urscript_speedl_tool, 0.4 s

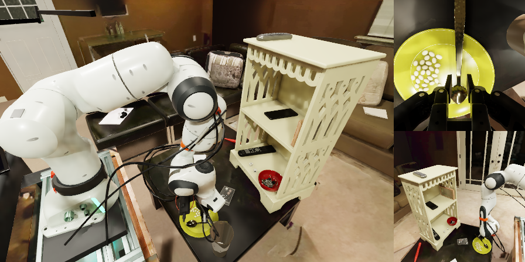R 16 851 480, 0 100 0, 2 0 -100, 25. Camera 915, -1 59 81, 100 2 0

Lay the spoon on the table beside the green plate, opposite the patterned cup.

speedl(in_tool([0.001, 0.000, 0.028, 0.01, 0.00, -0.03]), a=5)
rq_move(182)
